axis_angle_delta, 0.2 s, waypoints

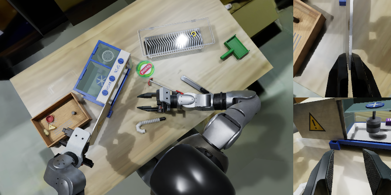R 234 -76 83, 76 64 -9, 63 -76 -16, 35. L 273 144 123, 11 -36 -93, -96 -29 0, 3. Camera 149 -13 835, 10 -12 -99, -76 -65 0

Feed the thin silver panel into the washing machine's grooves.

right position: 0.0 0.0 0.0; rotation: -0.34 0.46 -0.82 0.7; gripper: 3.6
left position: 0.3 -0.3 -0.2; rotation: 0.22 -0.75 0.62 0.3; gripper: 0.0
